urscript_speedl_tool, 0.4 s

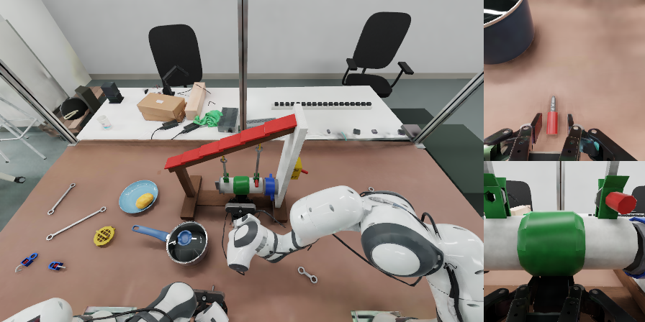R -5 834 449, 3 30 95, 100 0 -3, 41. L -118 901 40, 3 89 46, 100 0 -6, 38. Camera 930, 0 78 63, 100 0 0

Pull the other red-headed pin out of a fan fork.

speedl(in_tool([-0.001, 0.001, 0.000, 0.00, 0.00, 0.00]), a=5) # right
rq_move(251) # right
speedl(in_tool([0.086, 0.023, -0.117, -0.03, 0.04, -0.01]), a=5) # left
rq_move(144) # left
